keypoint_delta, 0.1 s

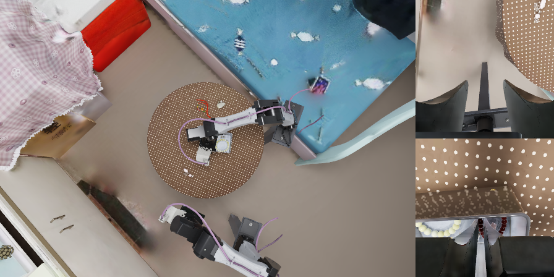R 2 1381 148, -3 93 -37, -98 5 21, 7. L -80 1183 -185, -40 89 23, 48 -1 88, 49. Camera 1405, -1 99 12, 100 1 0

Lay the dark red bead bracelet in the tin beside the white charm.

R497503505492500501505500498 L500500500502500504498500496
